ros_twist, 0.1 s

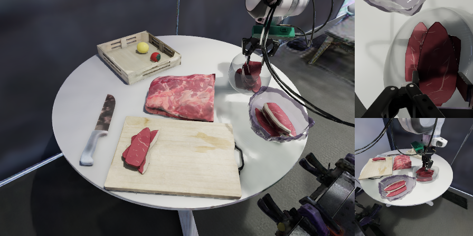R 664 -272 106, -3 0 -100, 71 71 -2, 56. Camera 227 501 606, 54 -46 -71, -62 -78 3

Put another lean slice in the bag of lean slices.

twist: {linear: {x: 0.001, y: -0.001, z: -0.028}, angular: {x: 0.00, y: 0.00, z: 0.00}}
gripper: {position: 0.026}
